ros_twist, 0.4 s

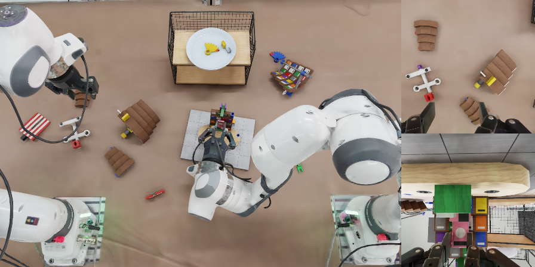R 323 -19 96, 95 -18 -25, 19 98 1, 23. L 359 414 279, 0 0 -100, 1 -100 0, 59. Camera -41 28 1065, 32 2 -95, -1 -100 -3

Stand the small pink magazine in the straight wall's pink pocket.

right_twist: {linear: {x: -0.002, y: 0.001, z: -0.012}, angular: {x: 0.00, y: 0.00, z: 0.00}}
right_gripper: {position: 0.000}
left_twist: {linear: {x: 0.000, y: 0.000, z: 0.000}, angular: {x: 0.00, y: 0.00, z: 0.00}}
left_gripper: {position: 0.059}
